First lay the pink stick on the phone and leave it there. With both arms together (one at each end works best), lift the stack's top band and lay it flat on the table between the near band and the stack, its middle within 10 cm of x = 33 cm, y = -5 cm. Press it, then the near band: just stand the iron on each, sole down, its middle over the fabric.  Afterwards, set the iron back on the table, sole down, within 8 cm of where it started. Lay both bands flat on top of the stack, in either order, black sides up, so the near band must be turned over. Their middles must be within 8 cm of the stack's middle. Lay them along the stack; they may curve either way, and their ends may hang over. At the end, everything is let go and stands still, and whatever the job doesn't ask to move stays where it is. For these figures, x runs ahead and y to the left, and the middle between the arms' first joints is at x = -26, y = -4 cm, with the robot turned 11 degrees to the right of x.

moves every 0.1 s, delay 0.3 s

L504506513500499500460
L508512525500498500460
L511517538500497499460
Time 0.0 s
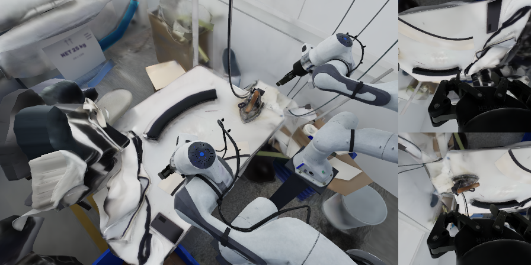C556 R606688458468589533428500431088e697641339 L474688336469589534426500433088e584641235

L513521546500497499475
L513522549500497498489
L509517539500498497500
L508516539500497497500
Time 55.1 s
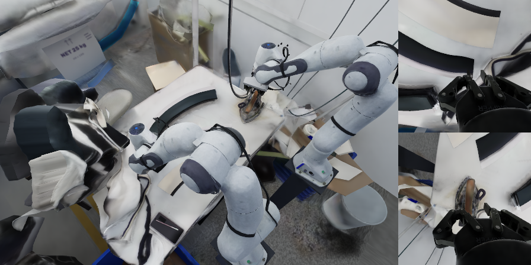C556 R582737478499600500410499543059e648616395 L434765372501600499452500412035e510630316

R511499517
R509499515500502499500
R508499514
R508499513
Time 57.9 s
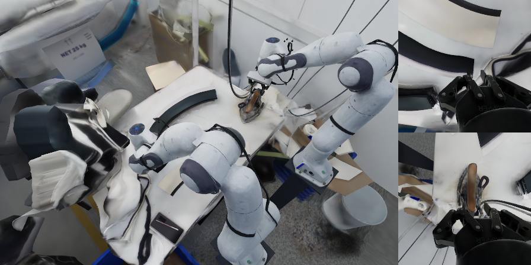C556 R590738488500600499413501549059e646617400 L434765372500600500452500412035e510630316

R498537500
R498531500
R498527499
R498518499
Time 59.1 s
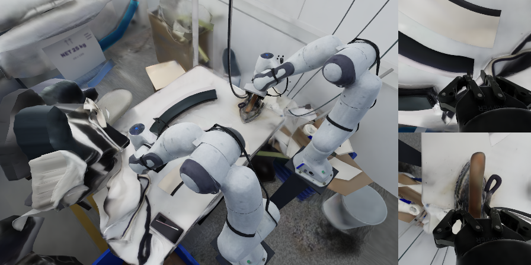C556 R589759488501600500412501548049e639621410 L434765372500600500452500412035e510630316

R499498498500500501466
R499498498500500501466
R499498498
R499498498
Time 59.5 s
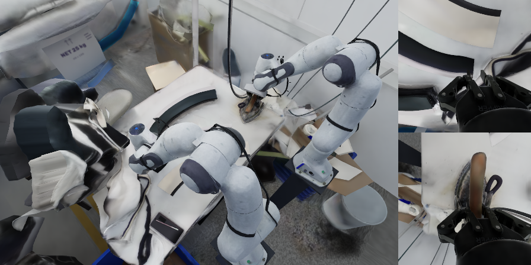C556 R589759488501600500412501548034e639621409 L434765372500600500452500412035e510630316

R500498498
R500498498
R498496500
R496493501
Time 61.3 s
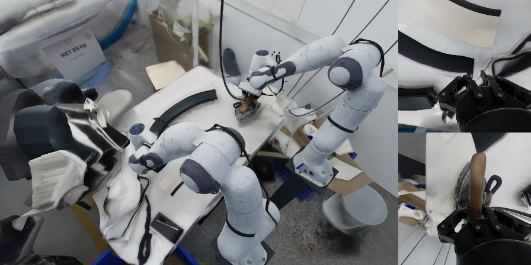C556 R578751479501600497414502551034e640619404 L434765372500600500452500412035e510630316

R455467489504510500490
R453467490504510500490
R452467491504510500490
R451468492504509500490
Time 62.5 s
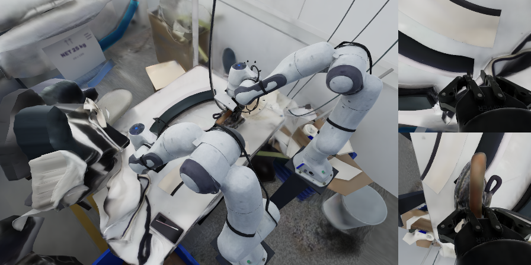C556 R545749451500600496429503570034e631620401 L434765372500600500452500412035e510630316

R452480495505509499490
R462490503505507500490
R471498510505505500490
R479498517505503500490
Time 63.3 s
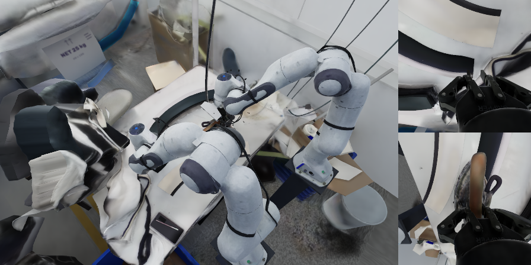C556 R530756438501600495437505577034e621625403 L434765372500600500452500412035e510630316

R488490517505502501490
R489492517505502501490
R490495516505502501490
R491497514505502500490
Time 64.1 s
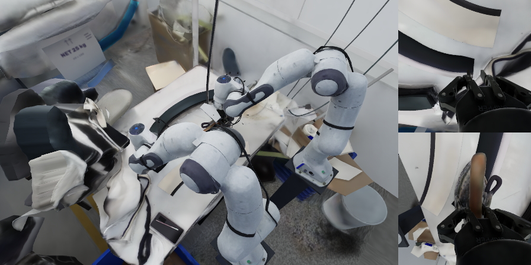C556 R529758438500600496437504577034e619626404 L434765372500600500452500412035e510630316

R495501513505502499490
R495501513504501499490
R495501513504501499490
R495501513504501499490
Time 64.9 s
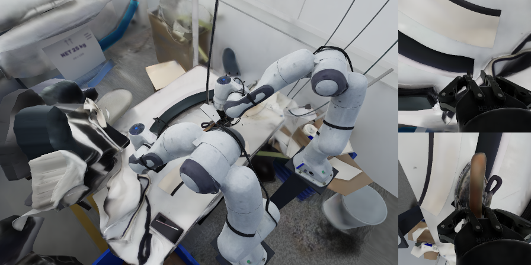C556 R529758439500600498437502578034e619626403 L434765372500600500452500412035e510630316

R497501505
R498501502
hold
hold
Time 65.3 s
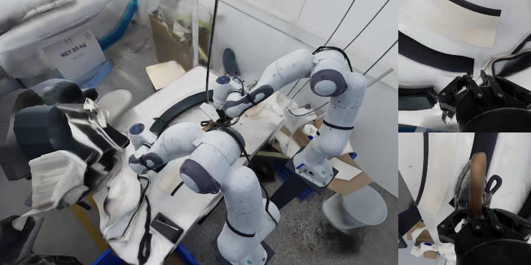C556 R528758441500600500438500579034e619626404 L434765372500600500452500412035e510630316

R500501498
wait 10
R500500499
R500499500
R500499500500500500516
R500499500500500500516
R500499500500500500516
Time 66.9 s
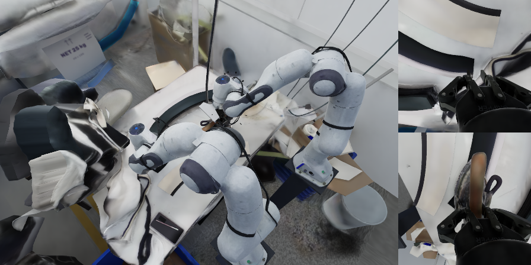C556 R527759442500600500438500579034e618627404 L434765372500600500452500412035e510630316

R501500499500500499511
R505501499
R506502499
R506502499
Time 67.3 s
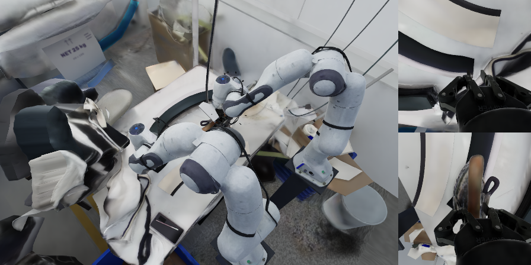C556 R526758442499600501438498578050e618627404 L434765372500600500452500412035e510630316

R506502499
R505501499
R503500500
hold
hold
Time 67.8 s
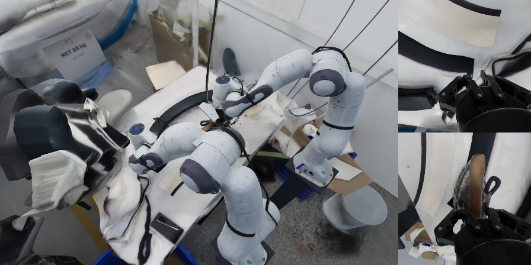C556 R527758442500600501438499578050e618627404 L434765372500600500452500412035e510630316

hold
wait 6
R500500500500500500460
R500500500500500500460
R500500500500500500460
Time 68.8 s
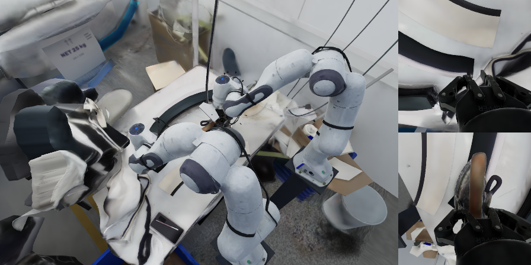C556 R527758442501600500438500578050e618627404 L434765372500600500452500412035e510630316

R500500500500500500467
R500500500500500500466
R500500500500500500466
hold
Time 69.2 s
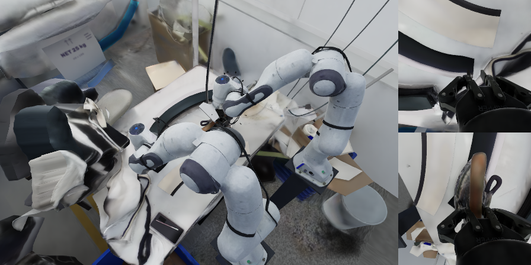C556 R527758442501600500438500579034e618627404 L434765372500600500452500412035e510630316

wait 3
R498497501
R497495502
R494490505
R491486507
R489478508
R487471509
R489459507
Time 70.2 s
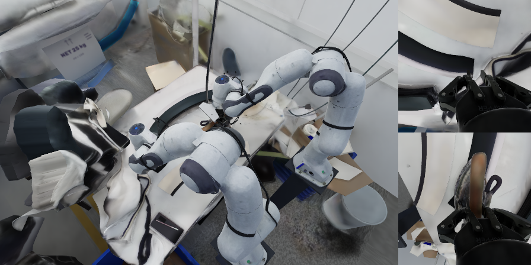C556 R527758442501600500438501579034e618627404 L434765372500600500452500412035e510630316

R490446504501501503490
R496444490501504504490
R502443476502507505490
R506446468501508505490
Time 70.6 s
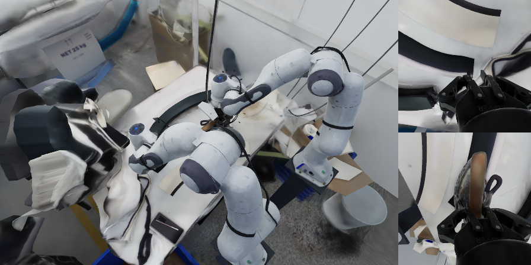C556 R527758443504600499439503579034e618627405 L434765372500600500452500412035e510630316

R512452457501509505490
R516458451501510505490
R518462450501511505490
R518464449501512506490
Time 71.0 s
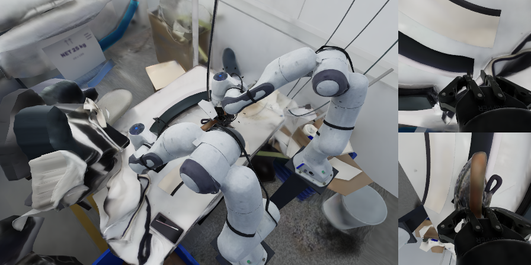C556 R528752439505600500444503583034e621625402 L434765372500600500452500412035e510630316

R517464450501512507490
R515464453501512508490
R514468454501512508490
R514473454501512508490
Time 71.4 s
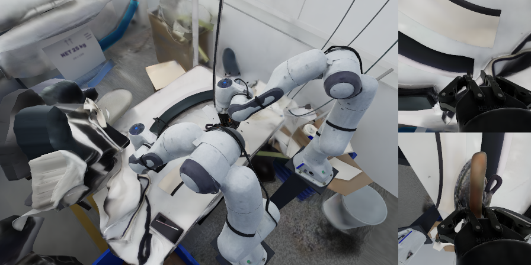C556 R535751426507600500453504588034e626621396 L434765372500600500452500412035e510630316

R510475461501511508490
R505485472501507508490
R499492483501505508490
R494493492501503508490
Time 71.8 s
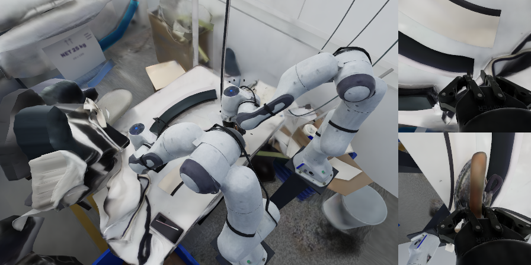C556 R542751413507600499464503593034e632618391 L434765372500600500452500412035e510630316

R491493496500502508490
R488493497500501507490
R486489498501501507490
R486489497501501507490
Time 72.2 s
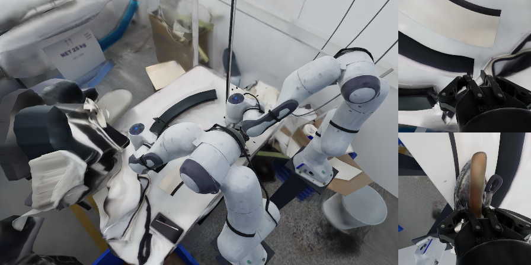C556 R546756408507600500468502595034e633618389 L434765372500600500452500412035e510630316

R488492497501501506490
R489493496501500506490
R490496495501500506490
R491498495501500505490
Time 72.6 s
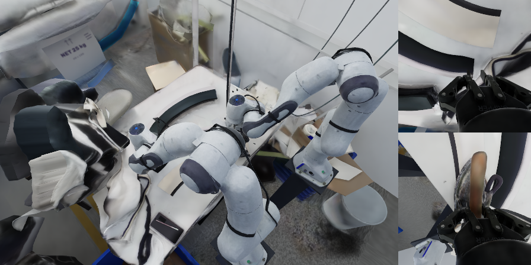C556 R546758407506600499469502595034e633618390 L434765372500600500452500412035e510630316

R493500494500500505490
R494502493500500505490
R494502493500500505490
R494502494500500505490
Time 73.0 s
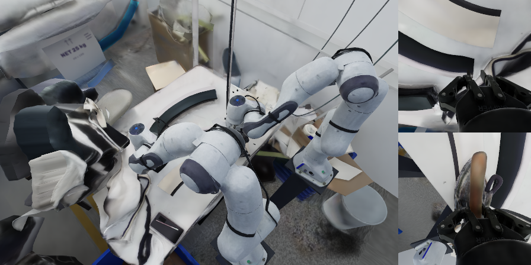C556 R546758407505600500469502595034e633618390 L434765372500600500452500412035e510630316

R494501494500500504490
R494501494500500504490
R494501495500499504490
R494501495500499504490
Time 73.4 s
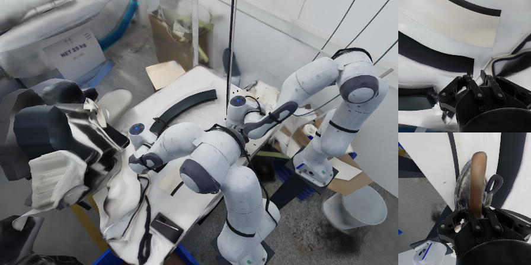C556 R546758407504600500469501595034e633618389 L434765372500600500452500412035e510630316

R494501495500500504490
R494501495500500504490
R494501495500500504490
R497500497500500502490
R500499500500500500490
R500499500500500500516
R500499500500500500516
R500499500500500500516
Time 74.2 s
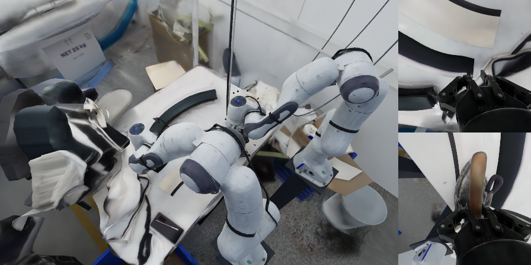C556 R546758407504600500469501595034e633618389 L434765372500600500452500412035e510630316

R500499500500500500510
hold
hold
hold
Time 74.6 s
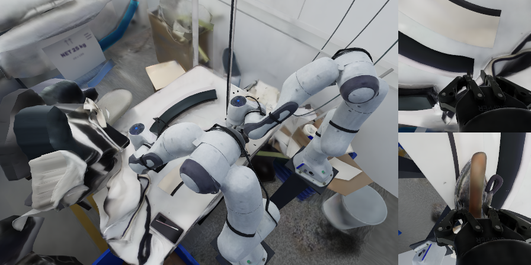C556 R546758407503600500469501595050e633618389 L434765372500600500452500412035e510630316

hold
hold
hold
hold
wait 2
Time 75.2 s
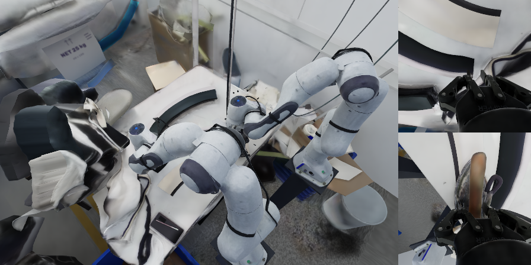C556 R546758407503600500469501595050e633618389 L434765372500600500452500412035e510630316

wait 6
R500500500500500500460
R500500500500500500460
R500500500500500500460
R500500500500500500466
R500500500500500500466
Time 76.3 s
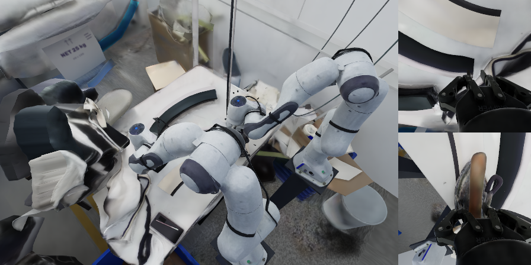C556 R546758407503600500469501595042e633618389 L434765372500600500452500412035e510630316

R500500500500500500466
hold
hold
hold
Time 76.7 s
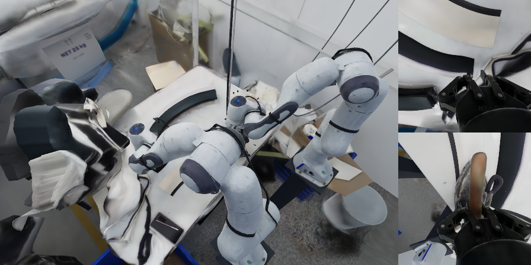C556 R546758407504600500469501595034e633618389 L434765372500600500452500412035e510630316

hold
R499497501
R497494503
R495489505
R492484507
R491475508
R489465509
R490454513500498501490
R491443516500497503490
R497445527500493505490
R504450536500490506490
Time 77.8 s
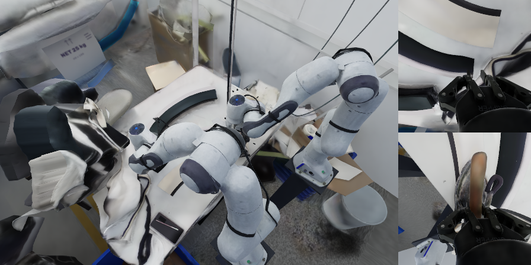C556 R547757408507600500470502595034e633618389 L434765372500600500452500412035e510630316

R511458543500489506490
R516466546500488505490
R518471547500488505490
R518472545500488505490
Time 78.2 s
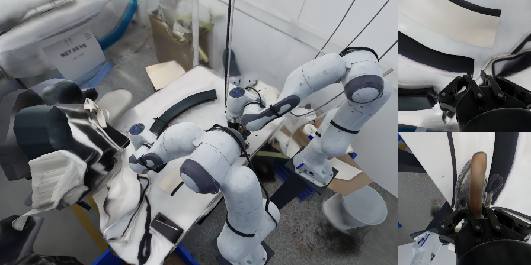C556 R548750415508600500464503593034e637617389 L434765372500600500452500412035e510630316

R516472545501487506490
R515471546501487506490
R514470546502487507490
R513470548502487507490
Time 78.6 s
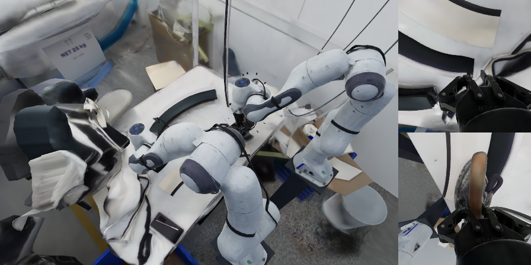C556 R556750428508600499454505589034e640616390 L434765372500600500452500412035e510630316

R513470549502487507490
R513471550503487507490
R512471551503486507490
R511471552503486507490
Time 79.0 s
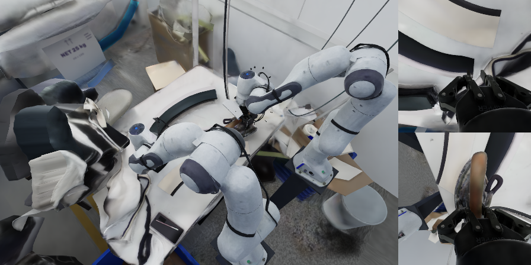C556 R563750440508600497444507582034e642616392 L434765372500600500452500412035e510630316

R511471553504486507490
R510471554504487507490
R509472556504487507490
R508472557504486506490
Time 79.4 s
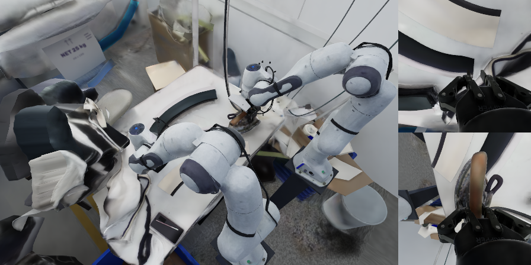C556 R571750452507600497434507575034e643616394 L434765372500600500452500412035e510630316

R508474559504486506490
R507476560504486505490
R507477561503487505490
R507480561503487505490
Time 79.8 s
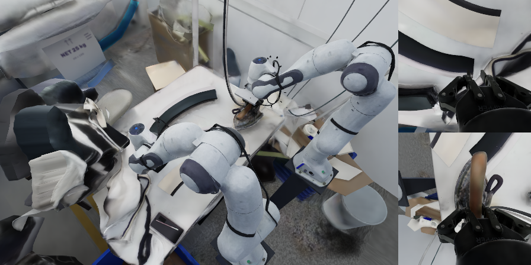C556 R578748464505600497425506566034e645616396 L434765372500600500452500412035e510630316

R508482561503487505490
R506483557503488505490
R500494546503492505490
R493502535503495506490
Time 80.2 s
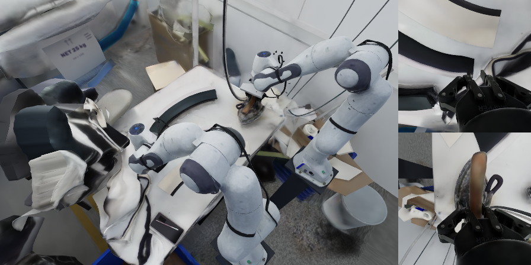C556 R585749477505600497417506556034e643617400 L434765372500600500452500412035e510630316

R488502525503496506490
R486502519503497505490
R487499517503498505490
R487491516504499505490
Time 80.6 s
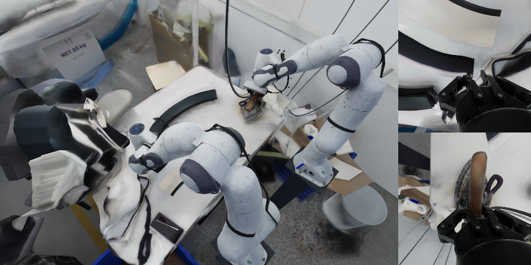C556 R590753486505600497413506549034e640619406 L434765372500600500452500412035e510630316

R488490516504499506490
R490491513503499505490
R491493512503499505490
R492495511503498505490
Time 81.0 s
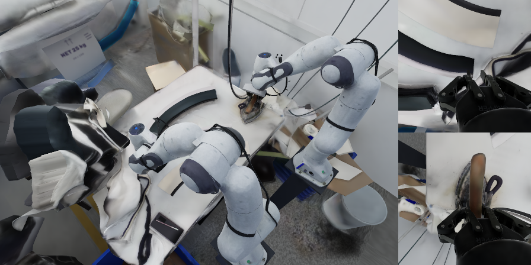C556 R589758486505600497413506549034e637621409 L434765372500600500452500412035e510630316

R494498510503498505490
R495500508503499505490
R496502507503499504490
R496502507502499504490
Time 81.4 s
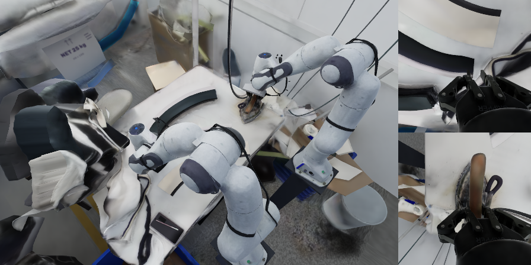C556 R589758486504600498413505549034e637621409 L434765372500600500452500412035e510630316

R496502507502499504490
R496501507502499504490
R496502507502499504490
R496502507502499504490
R496501507502499504490
R496501507503499504490
R496501507503499503490
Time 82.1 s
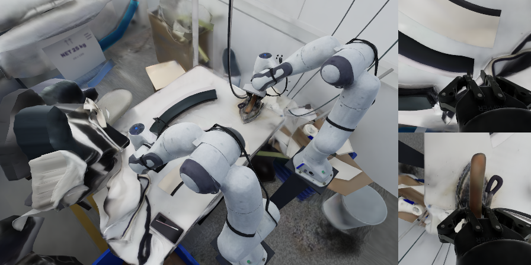C556 R589759487504600498413504548034e637621409 L434765372500600500452500412035e510630316

R496501507503499503490
R496501507503499503490
R496501507503499503490
R498500504501500502490
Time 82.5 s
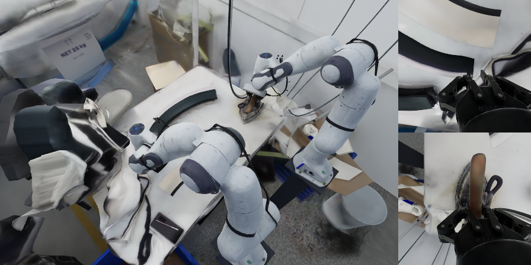C556 R589759487503600498413504548034e637621409 L434765372500600500452500412035e510630316

R499499500500500500490
R499499500500500500521
R499499500500500500521
R499499500500500500521
R500499500500500500514
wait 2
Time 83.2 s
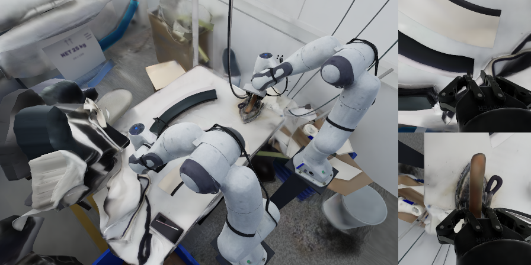C556 R589758487503600498413504548047e637621409 L434765372500600500452500412035e510630316

hold
hold
hold
hold
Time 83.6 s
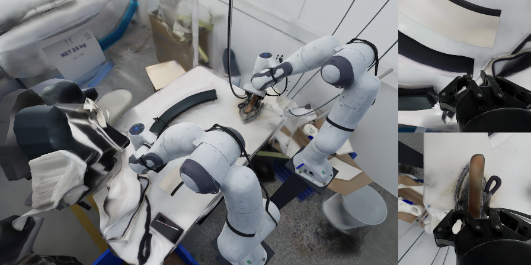C556 R589758487503600498412503548055e637621409 L434765372500600500452500412035e510630316

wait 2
R501486499
R501472499
R498450496
R495433494500498500500
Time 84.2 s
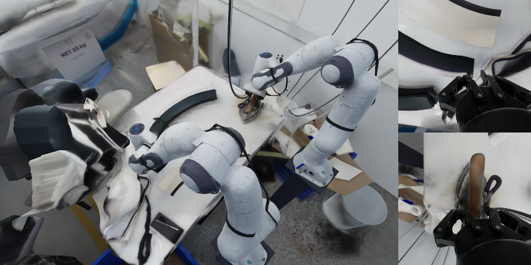C556 R589758487503600498413503548055e638620408 L434765372500600500452500412035e510630316

R486442483501496500480
R478458474501494500480
R472476466501493500481
R479493472501494499500
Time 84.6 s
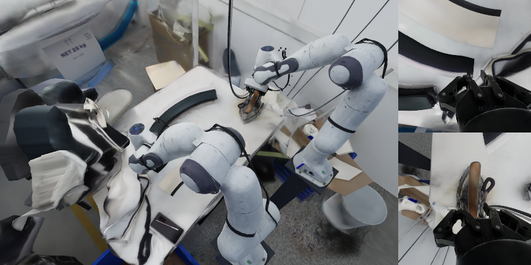C556 R588746486502600497412504547055e642618403 L434765372500600500452500412035e510630316

R478502471501494499500
R478505469501493499500
R473505465501492500500
R477503472501494500500
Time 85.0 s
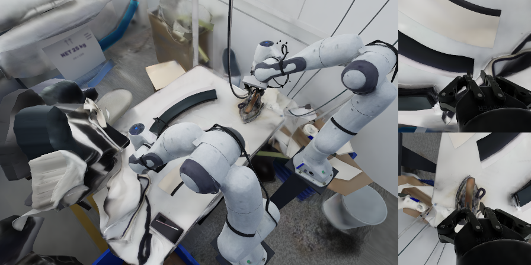C556 R581736477501600498409502541035e647616396 L434765372500600500452500412035e510630316

R476502471502494501500
R474502470502493501500
R471503465502492502500
R475503472502494502500
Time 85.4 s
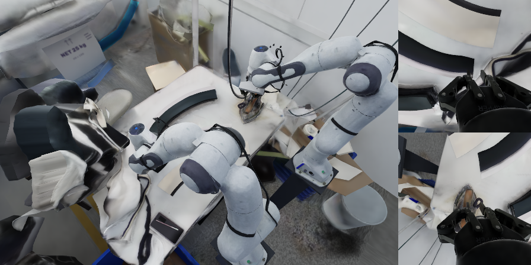C556 R574737468503600497406504535035e647616394 L434765372500600500452500412035e510630316

R474504471502494502500
R473504469502493502500
R469504465501492502500
R474503471501494502500
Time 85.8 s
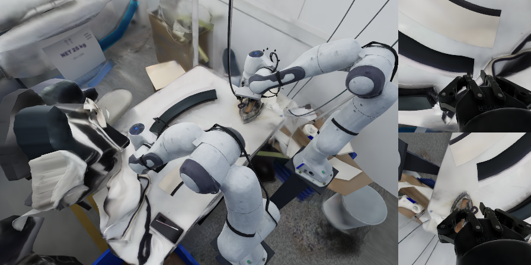C556 R567737459503600498404503528035e646615392 L434765372500600500452500412035e510630316

R474509471501494503500
R473515471501494503500
R470521468501493503500
R475519474500495502500
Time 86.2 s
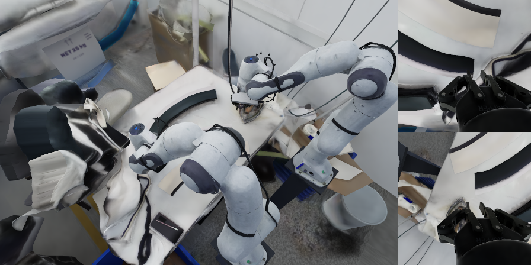C556 R560738450503600499402503520035e645615391 L434765372500600500452500412035e510630316

R478531481500497502500
R482541488499498501500
R484549491
R486544493
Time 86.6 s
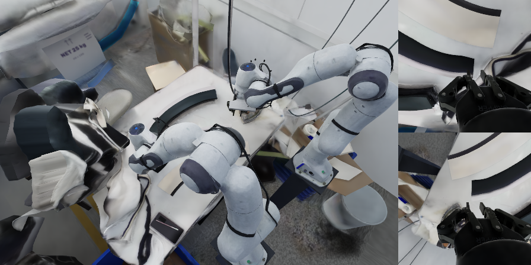C556 R554740442501600501401501513035e643616391 L434765372500600500452500412035e510630316

R487541495
R489536497
R490532498
R492529499
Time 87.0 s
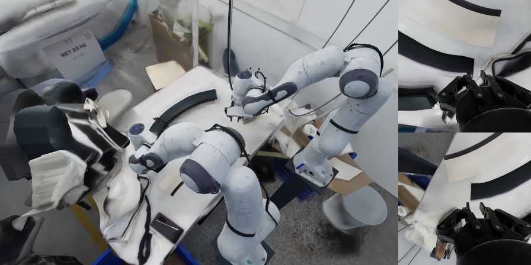C556 R552751439501600500401501512035e637617394 L434765372500600500452500412035e510630316

R493525499
R493522499
R493520499
R494519499
